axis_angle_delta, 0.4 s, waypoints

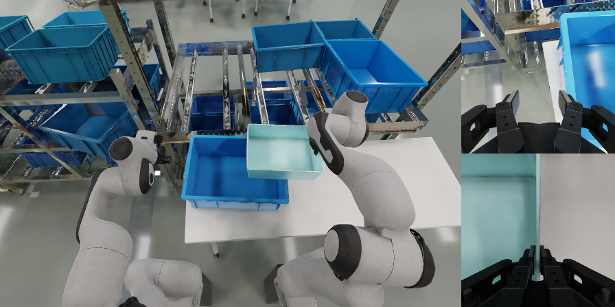R 459 -365 287, 2 10 -100, -8 -99 -10, 6. L 433 298 313, 42 -6 -90, -14 -99 -1, 51. Camera -104 6 1182, 54 0 -84, -4 -100 -3

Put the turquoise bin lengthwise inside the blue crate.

right position: -0.3 16.1 0.2; rotation: -0.80 0.48 -0.37 1.5; gripper: 0.0
left position: 0.0 0.0 0.0; gripper: 5.1
